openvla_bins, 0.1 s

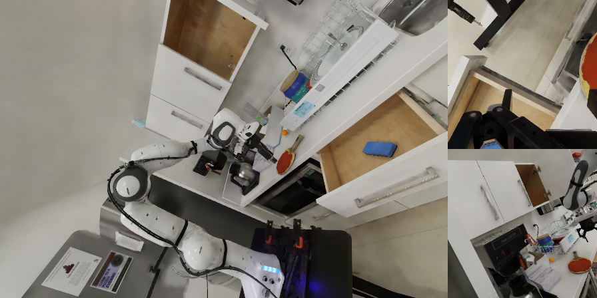R 242 46 866, 77 62 15, 7 -31 95, 83. Camera 512, -89 -43 -16

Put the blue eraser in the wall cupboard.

138 126 122 137 130 130 241
